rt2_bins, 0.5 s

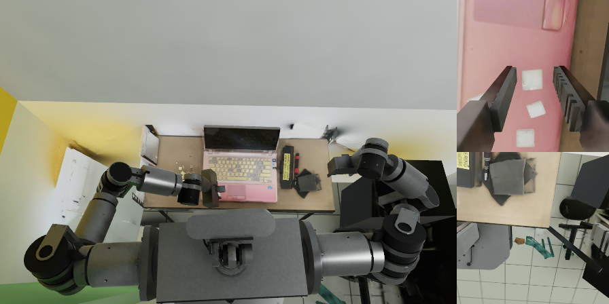R 298 -440 248, 1 1 -100, 2 -100 -1, 78. L 293 28 33, 1 -31 -95, -100 -4 0, 26. Camera -29 14 1351, 37 -3 -93, -4 -100 1

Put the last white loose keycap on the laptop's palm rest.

0 128 128 128 128 128 128 1 132 151 166 133 129 149 175
